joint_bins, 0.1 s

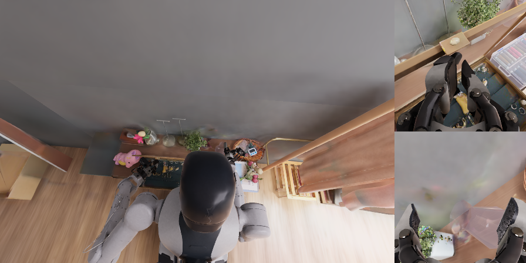R joints -97 -79 76 -108 -34 20 -6, 478 -202 189, 98 -3 -20, -17 -67 -72, 108. L joints 138 -56 -116 -119 61 -36 10, 296 307 241, 80 -55 -25, -57 -82 0, 0. Camera 19 18 1316, 45 3 -89, 9 -100 1

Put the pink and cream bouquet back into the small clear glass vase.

120 126 140 118 138 117 131 230 128 128 128 128 128 128 128 0
